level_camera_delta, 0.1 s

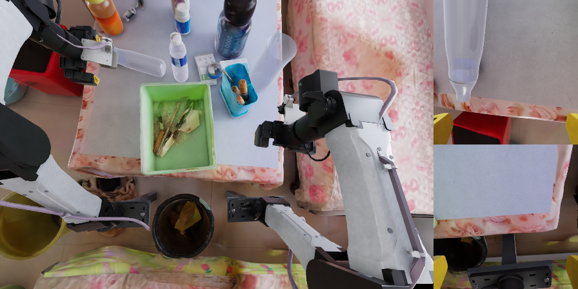R 237 473 94, 1 100 -2, 99 -1 -12, 94. L -306 520 339, 11 97 23, -5 24 -97, 90. Camera 1140, 12 98 18, 99 -12 0

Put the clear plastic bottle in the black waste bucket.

R500500500500500500501 L481525568513519494501
